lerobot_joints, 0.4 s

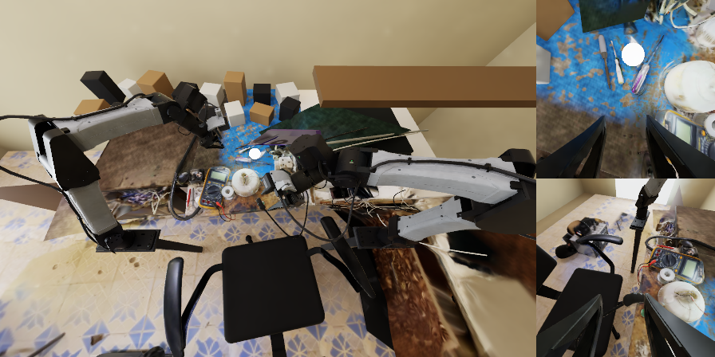R joints 68 94 74 -23 -34 -29, 84 -42 215, -28 77 -56, 93 36 2, 50. L joints -36 120 103 -49 16 32, 379 159 129, 16 -46 -87, -95 -32 0, 49. Camera -68 -34 657, 45 -2 -89, -1 -100 1
{"right_j1.pos": 67.5, "right_j2.pos": 94.3, "right_j3.pos": 74.0, "right_j4.pos": -22.8, "right_j5.pos": -34.0, "right_j6.pos": -29.1, "right_grip.pos": 51, "left_j1.pos": -35.8, "left_j2.pos": 119.8, "left_j3.pos": 103.4, "left_j4.pos": -49.0, "left_j5.pos": 16.1, "left_j6.pos": 31.7, "left_grip.pos": 50}

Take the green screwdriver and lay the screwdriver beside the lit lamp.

{"right_j1.pos": 67.5, "right_j2.pos": 94.3, "right_j3.pos": 74.0, "right_j4.pos": -22.8, "right_j5.pos": -34.0, "right_j6.pos": -29.1, "right_grip.pos": 51, "left_j1.pos": -35.5, "left_j2.pos": 117.9, "left_j3.pos": 101.5, "left_j4.pos": -48.3, "left_j5.pos": 16.6, "left_j6.pos": 31.8, "left_grip.pos": 51}
